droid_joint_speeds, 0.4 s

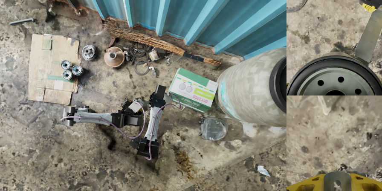R joints 17 98 73 -58 -1 57, 318 -128 104, 11 4 -99, -63 -77 -10, 22. L joints -64 88 74 -58 -28 -50, 215 -35 184, 55 -5 -83, -15 -99 -4, 66. Camera 244 -76 1467, 4 2 -100, 52 -85 0

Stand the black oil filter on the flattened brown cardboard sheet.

[-0.07, 0.03, 0.12, -0.08, 0.02, -0.08, 1.00, 0.25, -0.28, -0.15, -0.16, 0.09, 0.10, 0.74]
